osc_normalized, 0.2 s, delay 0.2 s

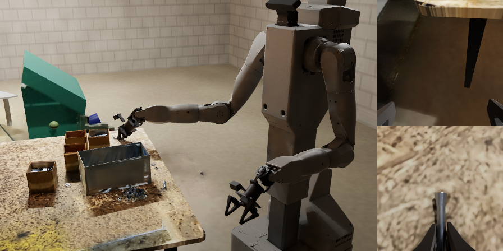R 638 -685 14, 32 -59 -74, -89 -46 -1, 11. L 594 289 2, 79 7 -61, -3 -99 -16, 89. Base. Camera 1488 1349 880, -51 -79 -34, -84 54 0

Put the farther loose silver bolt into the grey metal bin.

[0.021, 0.016, 0.199, -0.072, -0.032, 0.001, 1.00, 0.000, 0.000, 0.000, 0.000, 0.000, 0.000, -0.97, 0.000, 0.000, 0.000]
